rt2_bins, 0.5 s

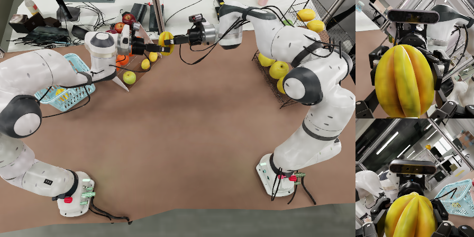R 532 -8 447, -13 99 3, 75 12 -65, 74. L 510 -24 420, -3 -97 -22, -71 -14 70, 89. Camera -160 -21 1158, 40 -2 -92, -9 -100 -2

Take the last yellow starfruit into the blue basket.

0 128 128 128 128 128 128 158 128 128 128 128 128 128 114
